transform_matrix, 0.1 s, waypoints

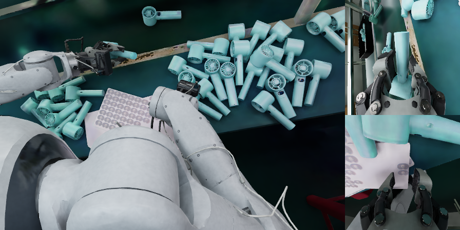R 161 -269 40, 1 2 -100, -47 -88 -2, 38. L 424 -105 132, 29 -81 -50, -70 17 -69, 25. Camera 12 -343 800, 24 14 -96, -15 -97 -18
right matrix: 0.884 -0.468 0.009 0.161 -0.468 -0.883 0.020 -0.269 -0.002 -0.021 -1.000 0.040; gripper: 0.038
left matrix: -0.652 -0.700 0.292 0.424 -0.553 0.175 -0.815 -0.105 0.519 -0.693 -0.501 0.132; gripper: 0.025

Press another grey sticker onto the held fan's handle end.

right matrix: 0.884 -0.468 0.009 0.161 -0.468 -0.884 0.020 -0.268 -0.001 -0.022 -1.000 0.028; gripper: 0.037
left matrix: -0.655 -0.698 0.289 0.424 -0.556 0.187 -0.810 -0.105 0.512 -0.691 -0.511 0.132; gripper: 0.010
